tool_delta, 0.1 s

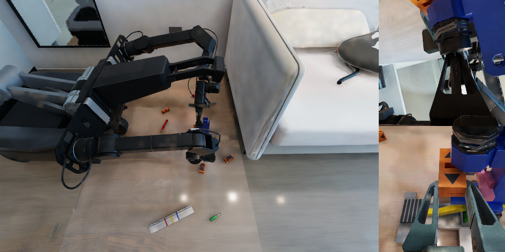R 40 846 603, 5 26 96, 100 0 -5, 26. L 53 772 640, -7 65 -76, 92 -25 -30, 0. Camera 980, 1 79 61, 100 -1 0

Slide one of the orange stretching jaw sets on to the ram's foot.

R500500500500500500474 L511492503503505500500
